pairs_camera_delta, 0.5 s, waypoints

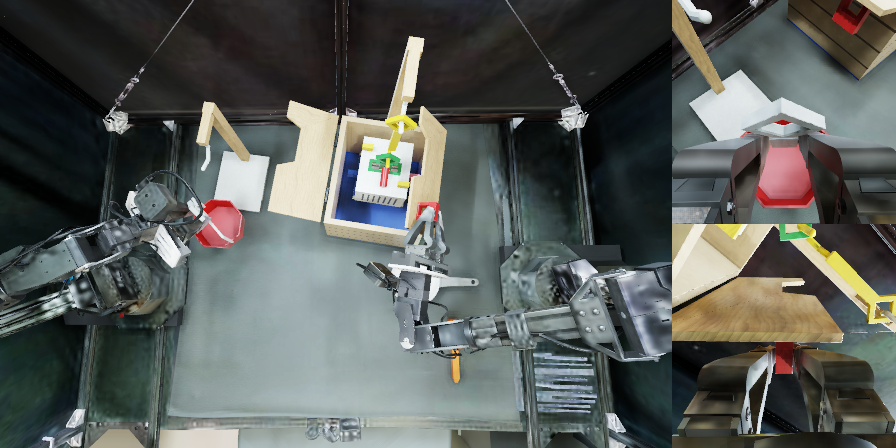R 170 -17 629, 15 -97 17, -65 -23 -73, 12. L -269 -17 705, 56 -30 77, 64 75 -17, 20. Camera 881, -2 -17 -98

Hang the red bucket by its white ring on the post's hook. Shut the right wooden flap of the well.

R: position x=-43 y=-2 z=+31 rotation rx=-5.6 ry=+34.4 rz=-5.5 grip=-7 | L: position x=+7 y=-36 z=-10 rotation rx=+1.8 ry=-5.0 rz=-20.7 grip=-7
